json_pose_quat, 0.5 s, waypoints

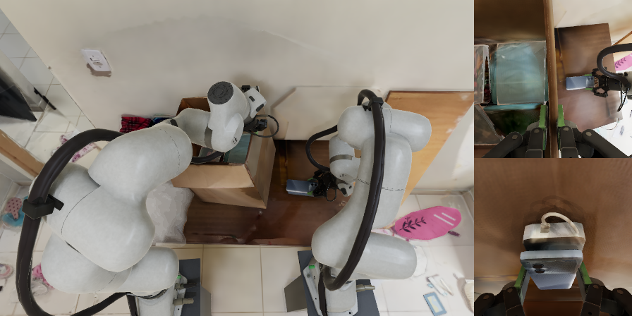R 400 -348 35, 14 53 -84, -98 21 -2, 63. L 460 -68 456, 28 -30 -91, -24 -94 24, 14. Camera -136 18 1304, 50 -2 -87, -7 -100 -2
{"right": {"position": [0.400, -0.348, 0.035], "rotation": [0.229, -0.604, 0.745, 0.169], "gripper": 0.063}, "left": {"position": [0.460, -0.068, 0.456], "rotation": [0.139, 0.972, -0.100, 0.158], "gripper": 0.014}}

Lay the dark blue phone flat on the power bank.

{"right": {"position": [0.394, -0.357, 0.029], "rotation": [0.233, -0.598, 0.742, 0.193], "gripper": 0.023}, "left": {"position": [0.453, -0.124, 0.420], "rotation": [0.068, 0.979, -0.100, 0.165], "gripper": 0.000}}
